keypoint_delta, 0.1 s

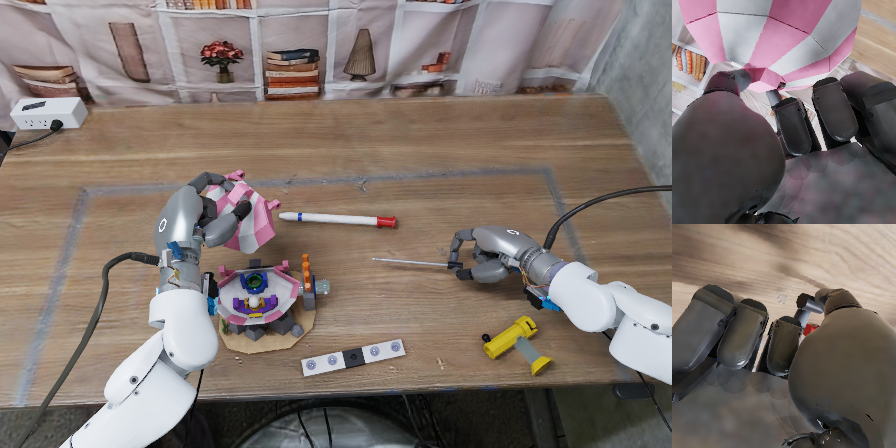R 222 829 479, -48 88 3, -10 -3 -99, 12, tips -43 -153 230, -43 -173 230, -14 -138 140, 5 -143 133, 21 -150 124. L -157 643 503, 56 53 64, -76 1 65, 18, tips -63 154 218, -63 183 219, -32 150 130, -10 154 129, 2 168 110. Camera 875, 0 82 57, 100 0 0

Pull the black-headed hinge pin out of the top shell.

R506507502501502493503503512t500500500i500500500r500500500 L500500500506500495494500505t500500500i500500500m500500500
